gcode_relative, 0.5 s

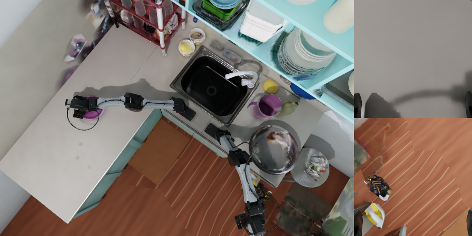R -344 -541 194, -32 -36 -88, -74 67 0, 98. L -411 730 22, -37 64 -67, 86 51 1, 97. Camera -307 -30 1656, 14 10 -98, 58 -81 0

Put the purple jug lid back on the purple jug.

T1 G91 G1 X0.0 Y0.0 Z0.0 A0.0 B0.0 C0.0 S98.2
T2 G91 G1 X13.0 Y-29.2 Z-2.2 A-6.6 B-3.7 C-2.1 S98.0
